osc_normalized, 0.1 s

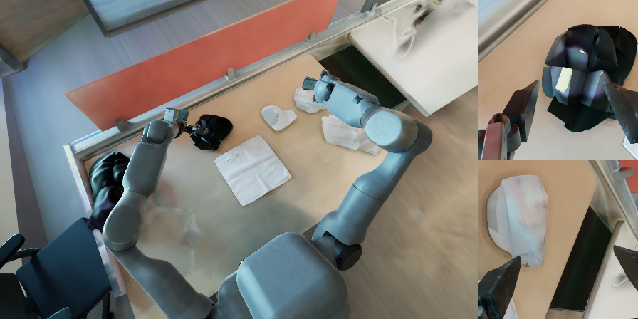R 580 -679 254, 47 -53 -71, 47 -53 70, 88. L 738 -58 197, 42 -49 -76, -76 -65 1, 61. Camera 114 52 1155, 34 -20 -92, -51 -86 0

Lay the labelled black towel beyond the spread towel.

[0.000, 0.000, 0.000, 0.000, 0.000, 0.000, -1.00, -0.059, 0.065, 0.050, 0.003, 0.002, -0.010, -0.70]
